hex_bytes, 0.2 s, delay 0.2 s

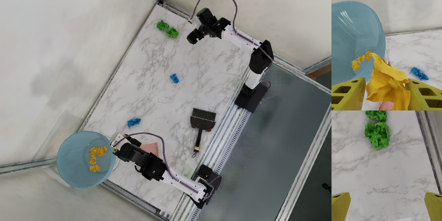R 162 1195 615, -35 87 34, 69 0 73, 88. L -208 999 -9, -68 66 32, 52 13 84, 43. Camera 1344, 0 99 14, 100 0 0

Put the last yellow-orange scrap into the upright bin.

8008008008008008000AF82D5ED9A08D77F66FE978
